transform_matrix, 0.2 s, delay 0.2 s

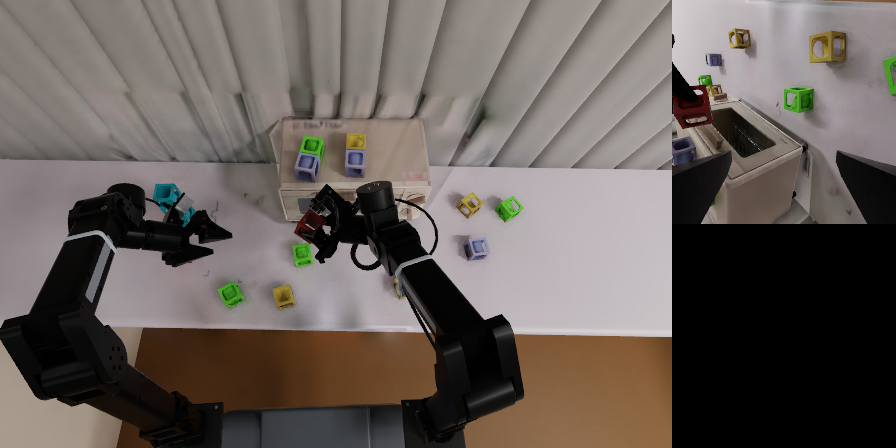R 379 -2 221, 29 79 -54, -83 49 27, 45. L 346 197 217, 13 -73 -67, -13 66 -74, 84. Camera 56 -47 960, 41 -1 -91, -1 -100 0
right matrix: -0.483 -0.827 0.289 0.379 -0.369 0.491 0.789 -0.002 -0.794 0.274 -0.542 0.221; gripper: 0.045
left matrix: -0.983 -0.129 0.130 0.346 -0.183 0.657 -0.731 0.197 0.009 -0.742 -0.670 0.217; gripper: 0.084

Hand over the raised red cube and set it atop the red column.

right matrix: -0.435 -0.884 0.172 0.357 -0.374 0.351 0.858 0.049 -0.819 0.308 -0.484 0.206; gripper: 0.025
left matrix: -0.980 -0.185 0.075 0.341 -0.165 0.537 -0.827 0.173 0.113 -0.823 -0.557 0.219
